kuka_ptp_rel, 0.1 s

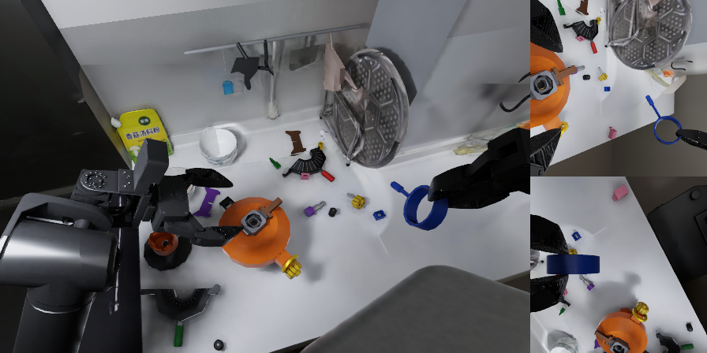R joints -64 -98 34 -133 -22 -22 87, 303 -268 337, 23 23 -95, 43 85 31, 26. L joints -35 38 -15 -124 17 58 -79, 418 55 263, 1 -87 -50, -100 -1 0, 92. Camera 143 81 766, 54 -15 -83, -26 -97 0

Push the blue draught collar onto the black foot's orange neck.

R: PTP_REL {A1 0.03, A2 0.86, A3 0.05, A4 0.65, A5 -0.62, A6 -0.42, A7 0.07}
R: GRIP(0.0)
